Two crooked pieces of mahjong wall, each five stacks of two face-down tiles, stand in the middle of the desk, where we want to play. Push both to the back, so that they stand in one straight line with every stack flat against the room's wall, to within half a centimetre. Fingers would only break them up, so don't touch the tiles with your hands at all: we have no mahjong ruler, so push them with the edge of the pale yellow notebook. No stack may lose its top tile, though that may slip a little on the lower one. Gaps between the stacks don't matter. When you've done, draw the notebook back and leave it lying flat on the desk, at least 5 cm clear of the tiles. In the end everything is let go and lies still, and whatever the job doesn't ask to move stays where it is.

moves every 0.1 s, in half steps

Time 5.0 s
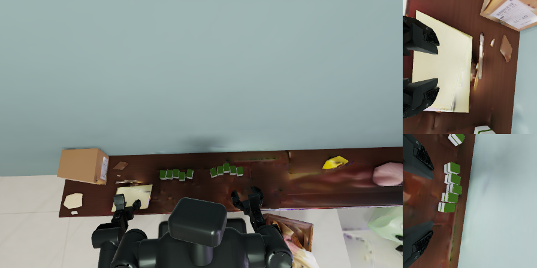C568 R553817302484559579598499520083e572745173 L398846285492585552599500514051e413752180

L502512501
L502512501
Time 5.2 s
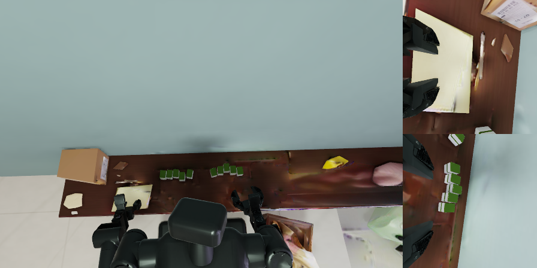C568 R553817302484559579598499520083e572745173 L398847285492585552599500514051e413752180

L501512498
L500512500
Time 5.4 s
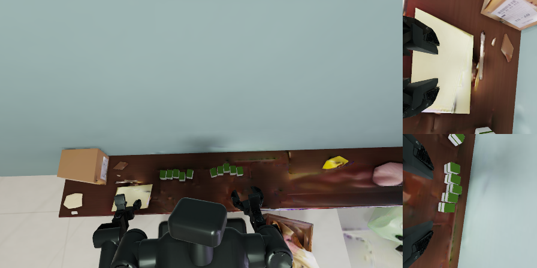C568 R553817302484559579598499520083e572745173 L398848285492585553599500514051e413753180

L500500500
L500500500500500500500
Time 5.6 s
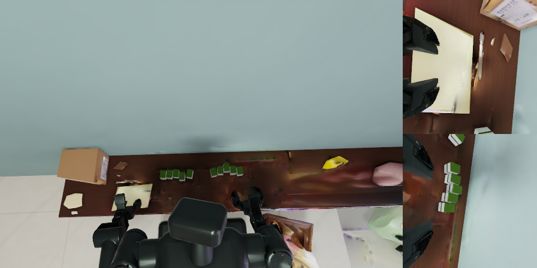C568 R553817302484559579598499520083e572745173 L398848286492585553599500514051e413753180

hold
hold
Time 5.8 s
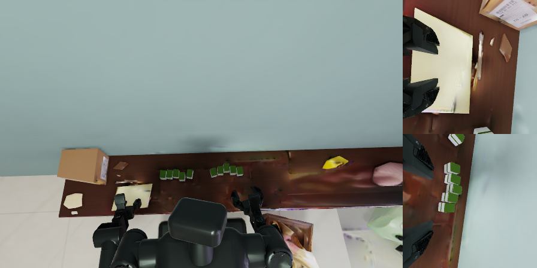C568 R553817302484559579598499520083e572745173 L397848286492584553599500514051e413753180

L502502496
L502502496
L512510483494500498500
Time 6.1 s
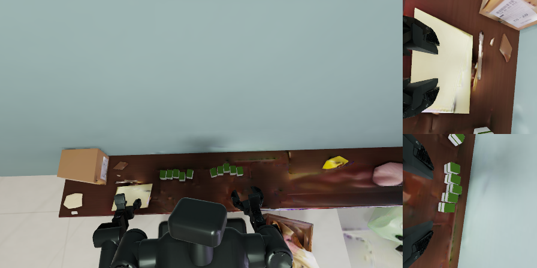C568 R553817302484559579598499520083e572745173 L397848286492584553599500514051e413753180

L522520468491502496500
L544516473493504497500
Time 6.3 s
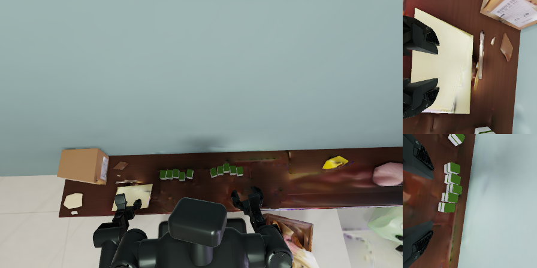C568 R553817302484559579598499520083e572745173 L398848285492585552599501514051e413753180

L566512478495504496500
L585512480496504494500
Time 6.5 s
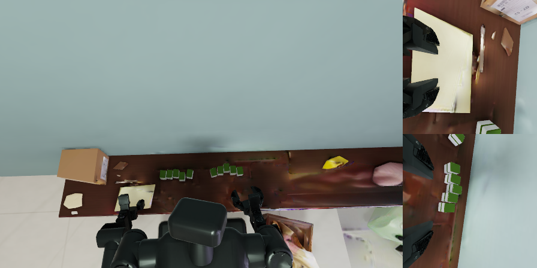C568 R553817302484559579598499520083e572745173 L404848285492585553599501513051e415753179

L586512482495504496500
L589512486495506496500
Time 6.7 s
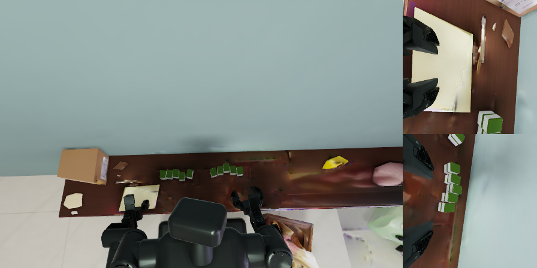C568 R553817302484559579598499520083e572745173 L411848285493585553599501512051e417753179

L589512486495506496500
L588512488493506495500
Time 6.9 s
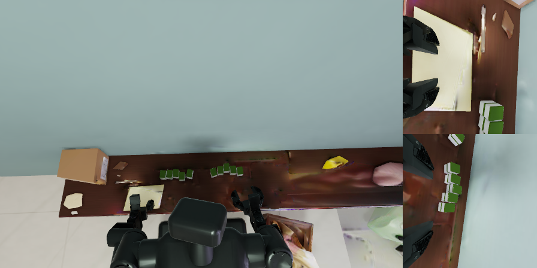C568 R553817302484559579598499520083e572745173 L417848285493585553599502510051e419754178

L590512488494506493500
L590512488496506494500e507506503
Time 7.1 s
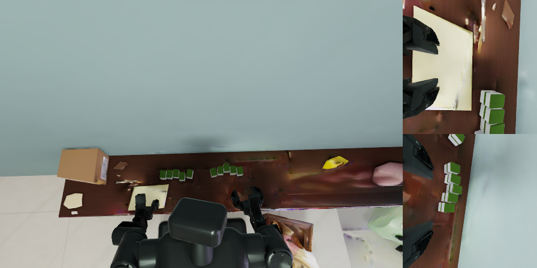C568 R553817302484559579598499520083e572745173 L424848286494585553600501509051e420755179

L589512486495506496500e505506504
L591512485493508495500
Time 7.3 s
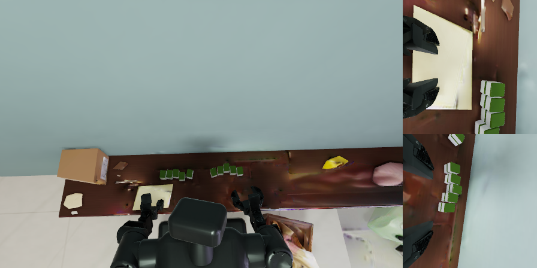C568 R553817302484559579598499520083e572745173 L431848286495585553600501507051e421756180

L591512487493508495500
L589512486495506496500
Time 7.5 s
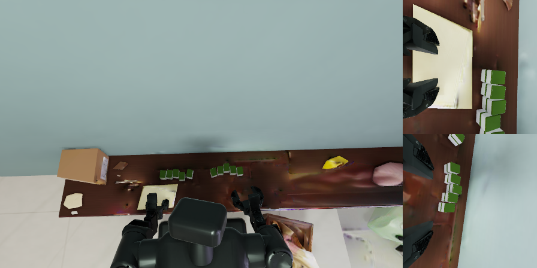C568 R553817302484559579598499520083e572745173 L439848286496585553600502506051e423758180

L589512486495506496500
L590512484493506495500e510514513
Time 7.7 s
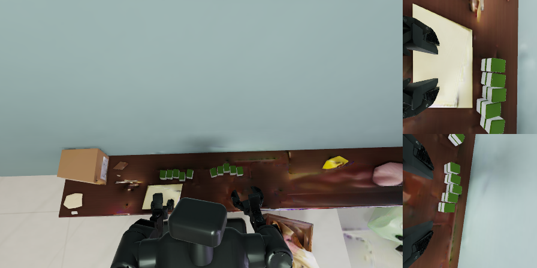C568 R553817302484559579598499520083e572745173 L446848286497585553600501505051e425759181

L587512485493506495500e504514517
L582512487495508496500
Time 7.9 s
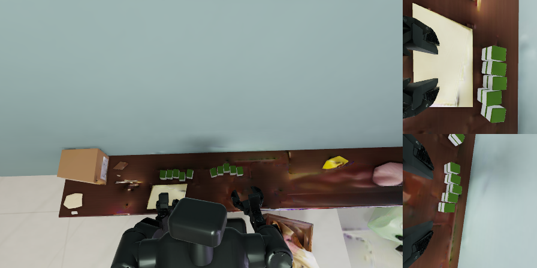C568 R553817302484559579598499520083e572745173 L453848287498585552600501503051e425761183

L577512487495508496500
L560512487495506496500
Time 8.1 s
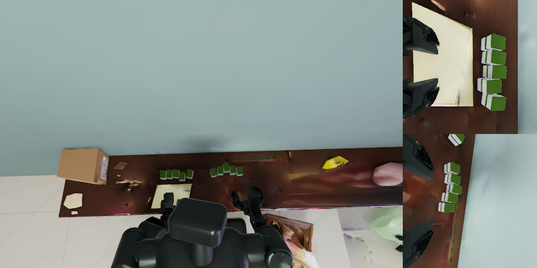C568 R553817302484559579598499520083e572745173 L459848287499585553600500501051e427762184

L544512484494504498500
L524512484e492504508
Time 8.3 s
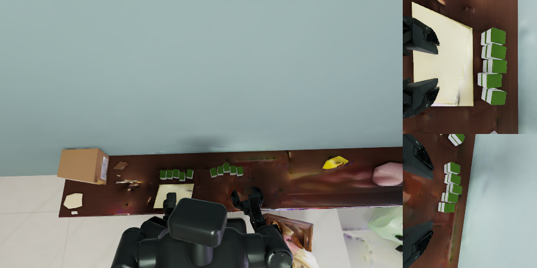C568 R553817302484559579598499520083e572745173 L462848287499585553600500501051e428763185

L516512483e487500505
L509512484
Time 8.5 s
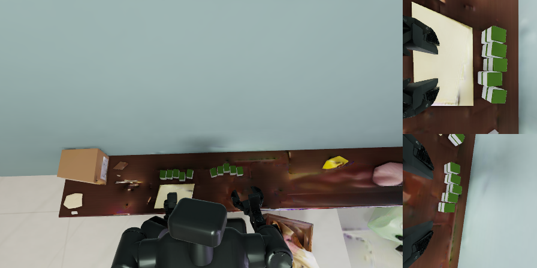C568 R553817302484559579598499520083e572745173 L462848287499585552600500501051e426763186

L509510484
L509510484
L509510484
L509510484
L509510484
L504496491501500498500
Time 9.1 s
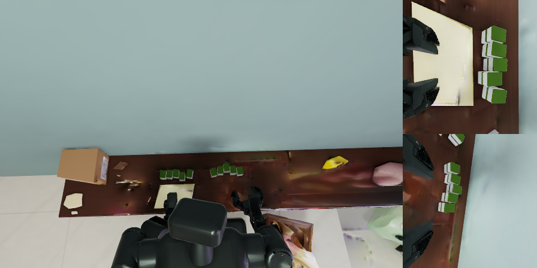C568 R553817302484559579598499520083e572745173 L462848287500585553600500501051e426763185

L500482496504500500500
L502478486509500499500
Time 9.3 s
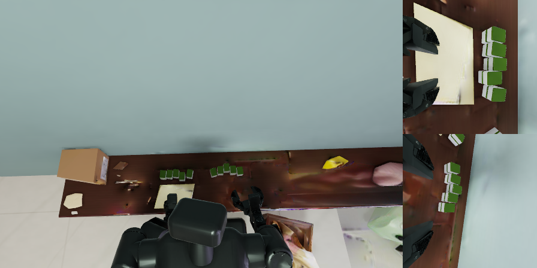C568 R553817302484559579598499520083e572745173 L462846286500584554600500501051e425761184

L502478479511498500500
L507494449509498499500
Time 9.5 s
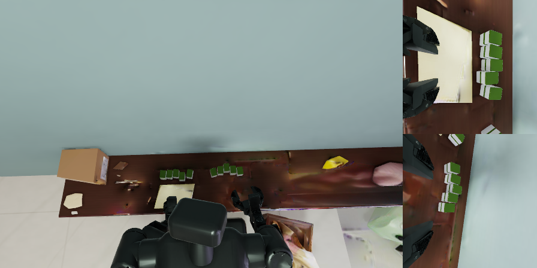C568 R553817302484559579598499520083e572745173 L462844284499581558600500502051e424758180

L509500432511498500500e475450457
L509510428506498501500e479454463
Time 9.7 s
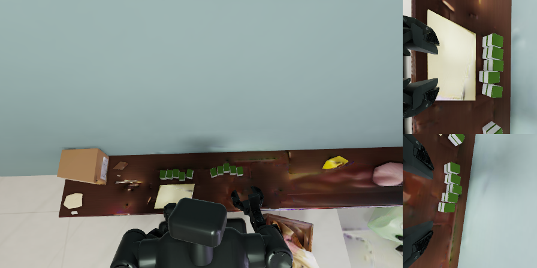C568 R553817302484559579598499520083e572745173 L463844278498579562600500503051e422754176

L510512437506498501500
L503518467507498499500
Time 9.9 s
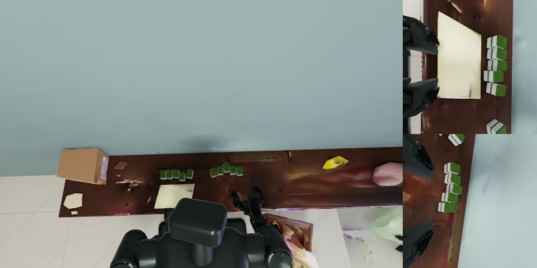C568 R553817302484559579598499520083e572745173 L464845274498577564600500504051e421751174

L503528482504500500500
L495518511
